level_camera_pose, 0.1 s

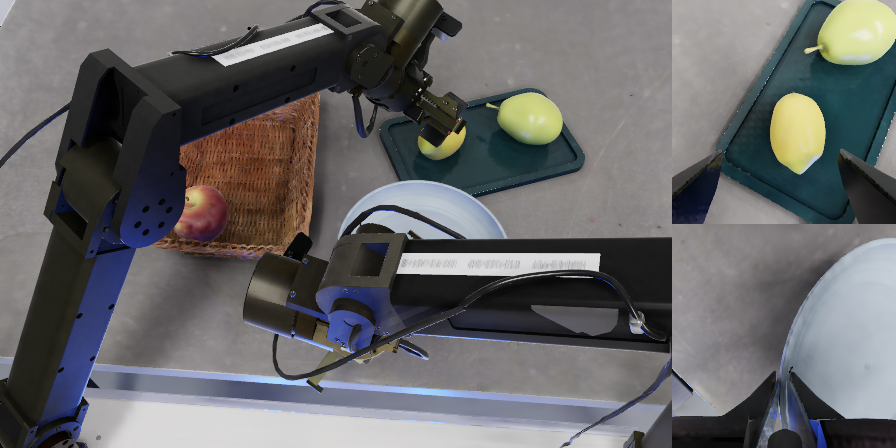R 43 618 285, 12 88 47, 59 -44 68, 6. L 115 599 562, 43 79 44, 71 0 -71, 73. Camera 712, 1 84 54, 100 -1 0
R511654321512588547559456568006 L529650391543579544571500429073

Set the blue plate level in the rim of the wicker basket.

R511654322512586549560454566000
